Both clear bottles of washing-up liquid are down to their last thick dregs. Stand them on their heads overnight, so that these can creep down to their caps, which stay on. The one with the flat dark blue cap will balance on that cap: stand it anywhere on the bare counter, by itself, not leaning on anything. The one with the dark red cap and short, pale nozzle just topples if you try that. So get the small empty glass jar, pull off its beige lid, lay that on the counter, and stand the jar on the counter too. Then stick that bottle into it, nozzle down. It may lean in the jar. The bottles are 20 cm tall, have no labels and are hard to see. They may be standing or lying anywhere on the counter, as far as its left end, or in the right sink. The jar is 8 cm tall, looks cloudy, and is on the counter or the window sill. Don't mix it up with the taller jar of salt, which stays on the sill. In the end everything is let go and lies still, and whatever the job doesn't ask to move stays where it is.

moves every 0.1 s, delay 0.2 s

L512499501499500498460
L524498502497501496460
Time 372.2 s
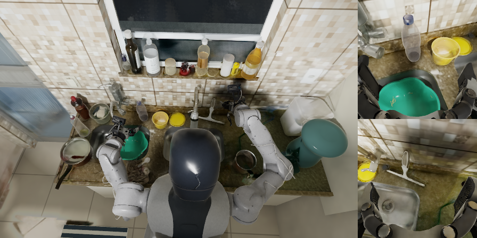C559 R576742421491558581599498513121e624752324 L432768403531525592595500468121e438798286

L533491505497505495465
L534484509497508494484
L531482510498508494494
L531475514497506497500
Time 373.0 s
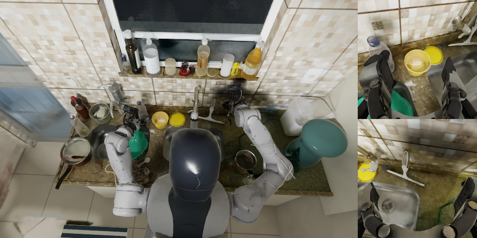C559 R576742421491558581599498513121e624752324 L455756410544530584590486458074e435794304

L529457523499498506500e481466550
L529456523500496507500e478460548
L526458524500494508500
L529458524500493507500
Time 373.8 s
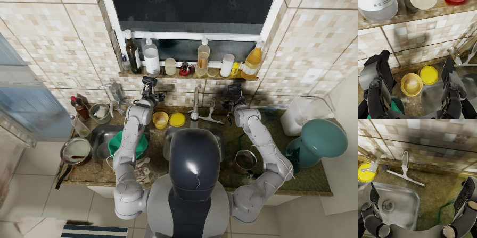C559 R576742421491558581599498513121e624752324 L477724429526539589596497474074e430765342

L518478528502489503500
L518486524501491501500e518469514
L512491515500495500500e506475508
L505496514501497501500
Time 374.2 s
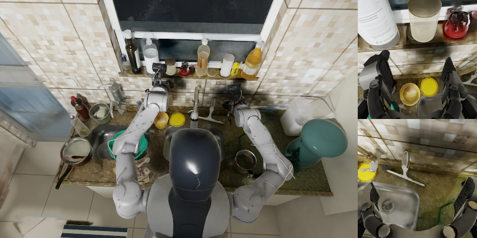C559 R576742421491558581599498513121e624752324 L486713440508539592600501491074e435746352

L503501517501497500500
L504504516
L503503512500498499500
L502502510e500492502
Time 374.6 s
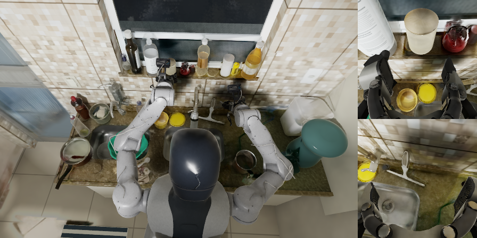C559 R576742421491558581599498513121e624752324 L489712446504538593600501496074e438741354

L503502508e499491501
L500500508
L500501508500498500500
L502501507
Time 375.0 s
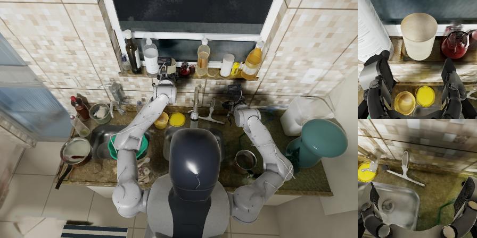C559 R576742421491558581599498513121e624752324 L490713450503538593600500497074e439739355

L502501506
L501501503
hold
hold
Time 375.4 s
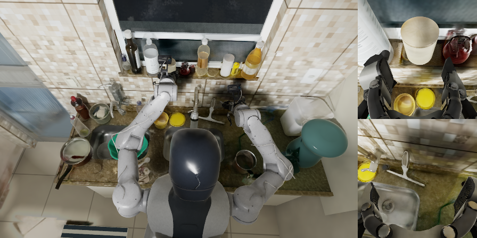C559 R576742421491558581599498513121e624752324 L490713453501538593600500499074e441738355

hold
L502505511
L503511522
L501514526
L500514526
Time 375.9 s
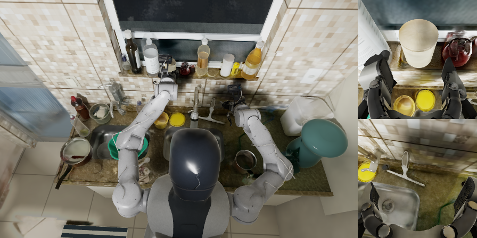C559 R576742421491558581599498513121e624752324 L491714456501537593600500498074e442738356

L500510520
L500506514
L500504511
L499504510
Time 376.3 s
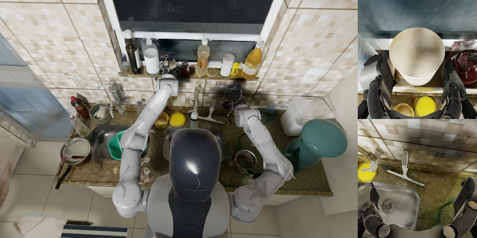C559 R576742421491558581599498513121e624752324 L491719464501538593600500499074e446738356

L499502506500499500492
L500500502500499500492
L501499500500500500484
L500500500500500500484
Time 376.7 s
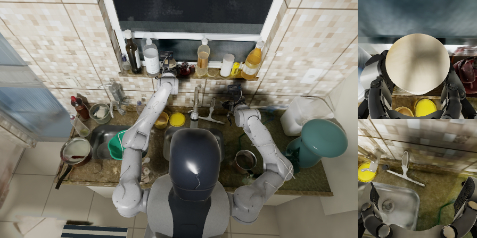C559 R576742421491558581599498513121e624752324 L491720468501538593600500499069e448737356

L500500500500500500484
L500500500500500500492
L500500500500500500492
L500495494500500500492
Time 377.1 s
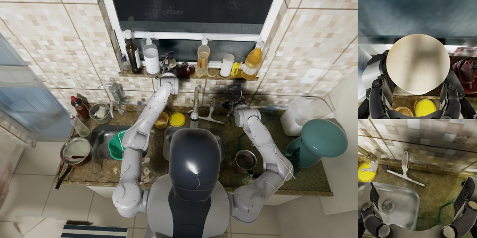C559 R576742421491558581599498513121e624752324 L491720468501538593600500499067e449737356

L500490488
L499483483
L499479479
L500485487
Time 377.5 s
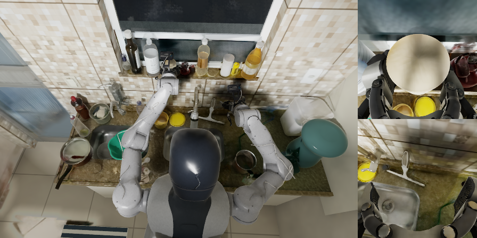C559 R576742421491558581599498513121e624752324 L492718465501539592600500499067e448736356

L500493496
hold
hold
L499498489500504499490
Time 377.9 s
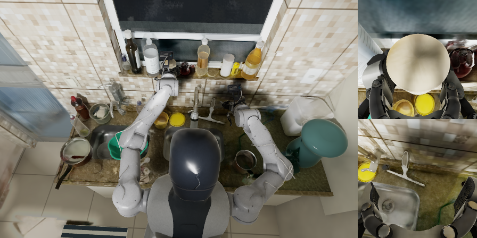C559 R576742421491558581599498513121e624752324 L492714461501538593600500499067e446736356

L499496478500509499490
L497499470501511499490
L497505466501510498490
L498508468500509498490
L497512471500509499490e470516487
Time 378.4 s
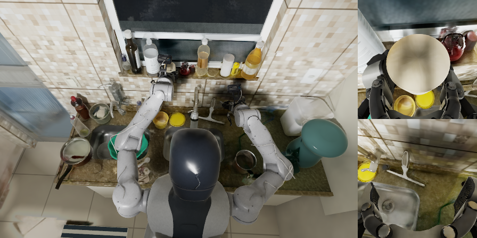C559 R576742421491558581599498513121e624752324 L491713451513538592599499487067e437741354

L495517471500509498490e468518484
L494519472501508499490
L495521473501508499490
L495523473500508499490
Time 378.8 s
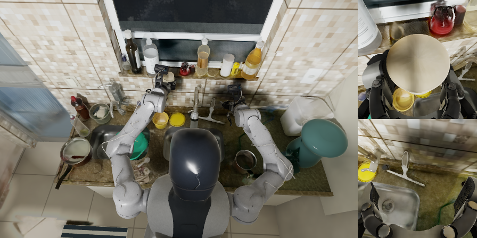C559 R576742421491558581599498513121e624752324 L490719439526537589596496474067e426748349

L494523474500507499490e474518477
L495523475501506499490e474516475
L494525475501506499490
L495525475500507499490
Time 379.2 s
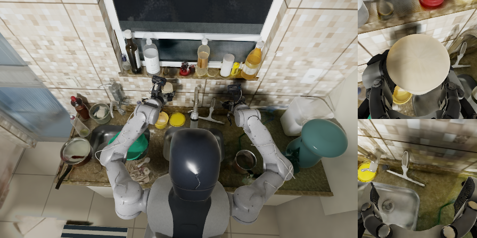C559 R576742421491558581599498513121e624752324 L489728428537536586593495463067e416757340

L494525476500507499490
L494526475500507499490
L494526476500506500490
L494526476500506500490
